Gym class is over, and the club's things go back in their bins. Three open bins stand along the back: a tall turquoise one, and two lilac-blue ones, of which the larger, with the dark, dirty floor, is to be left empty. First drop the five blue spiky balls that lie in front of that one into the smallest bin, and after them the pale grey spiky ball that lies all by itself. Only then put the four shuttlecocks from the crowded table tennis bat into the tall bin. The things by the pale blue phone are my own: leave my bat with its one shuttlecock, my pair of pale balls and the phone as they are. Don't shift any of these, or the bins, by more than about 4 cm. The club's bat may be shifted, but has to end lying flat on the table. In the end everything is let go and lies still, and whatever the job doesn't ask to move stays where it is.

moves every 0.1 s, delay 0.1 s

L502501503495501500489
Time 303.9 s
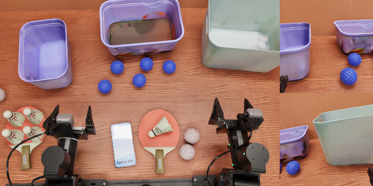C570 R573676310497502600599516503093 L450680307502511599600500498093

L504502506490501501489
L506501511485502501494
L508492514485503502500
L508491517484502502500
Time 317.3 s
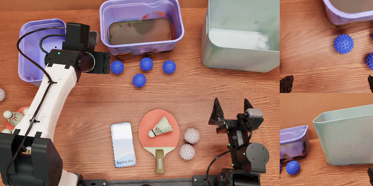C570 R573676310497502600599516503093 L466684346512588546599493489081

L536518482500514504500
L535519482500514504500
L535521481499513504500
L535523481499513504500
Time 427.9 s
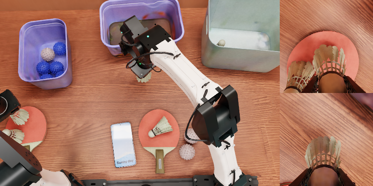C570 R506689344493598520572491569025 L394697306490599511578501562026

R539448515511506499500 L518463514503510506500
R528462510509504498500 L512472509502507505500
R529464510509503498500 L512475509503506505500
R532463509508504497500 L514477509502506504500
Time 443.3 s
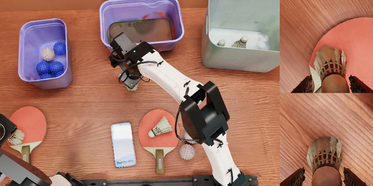C570 R494708341486598516565497576040 L388706288483598513559500581040

R500498501500500500492 L502502500500500500492
R500498501500500500492 L501501500500500500492
R499498502501500500492 L501500500500500500492
R499498502501500501492 L501500500500500500492
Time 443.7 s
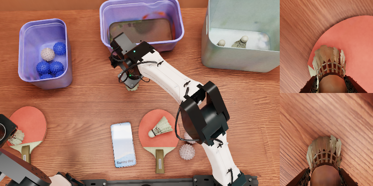C570 R494708341487598516565497576027 L389706288484598512559500580027

R499498502501500501492 L501500500500500500492
R499498502500500501492 L500500500500500500495
R499498502500500501495 L500500500500500500506
R499499501500500501495
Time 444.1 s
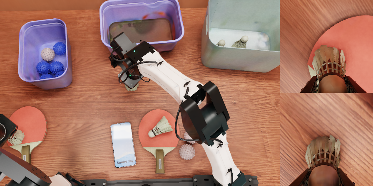C570 R494708341487598516565496576024 L389706288484598512559500580027

R500500500500500500506
hold
hold
hold
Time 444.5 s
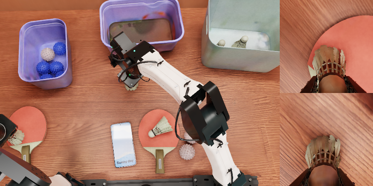C570 R494708342487598516565496576024 L389706288484598512559500580027

R506486502501502499500 L505486502500505501500
R511471504503504499500 L510473505500510502500
R516460508505506499500 L515466510501513503500
R521452513507507500500 L512461518504514506500
R525445517509508500500 L512462520505514507500
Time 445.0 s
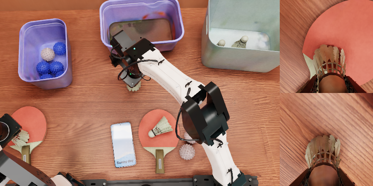C570 R495705340490598514566496575024 L394704287487599510565501576027

R519450515510507502500 L507471515504510505500
R520450514511507502500 L507476514504508505500
R524451512509507501500 L510479515503507504500
R530448514509508500500 L514478516503508504500
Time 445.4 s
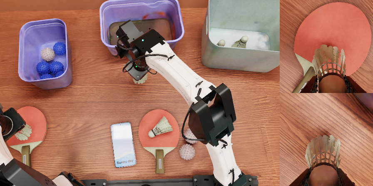C570 R502695344493598519570491571024 L400697292486598514575501567027

R524455513509507501500 L507480512503505504500
R525454512510506501500 L507480512504504504500
R528453510510506500500 L510481514504505504500
R533449512510507500500 L515481516504506503500
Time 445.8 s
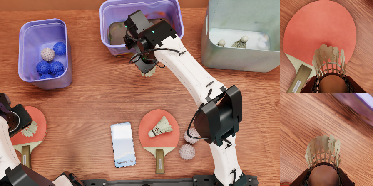C570 R509687348496597523574487566024 L405695295487598515580502560027

R526455511510506501500 L509483512503503503500
R527455511510505501500 L509484512503502503500
R529455509509505500500 L511483514504503503500
R535451511510506499500 L515482516504504503500
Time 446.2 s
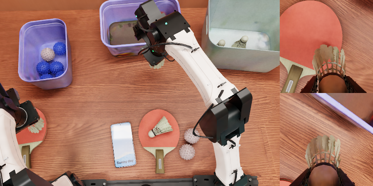C570 R516680351498596528577484561024 L410694297488598516584502554027

R528458509510505500500 L509483512504502502500
R529459508510504499500 L509484513504502502500
R531458507510504499500 L511485514504503502500
R536453510511505499500 L516484517504504502500
